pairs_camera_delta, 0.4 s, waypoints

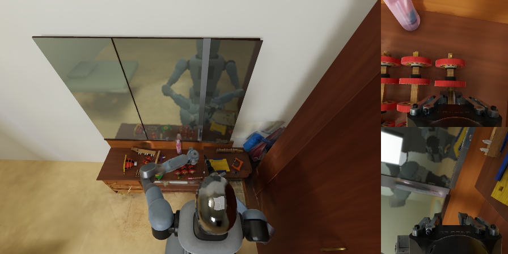R 125 259 1302, -26 -58 77, 27 73 63, 31. L 7 350 1428, -4 44 90, 99 -10 9, 12. Camera 1340, 0 -66 -75

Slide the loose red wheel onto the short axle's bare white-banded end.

R: position x=-4 y=-7 z=+7 rotation rx=+2.3 ry=+1.1 rz=-4.1 grip=-9 | L: position x=-2 y=-2 z=+1 rotation rx=+0.0 ry=-0.2 rz=-0.2 grip=-12
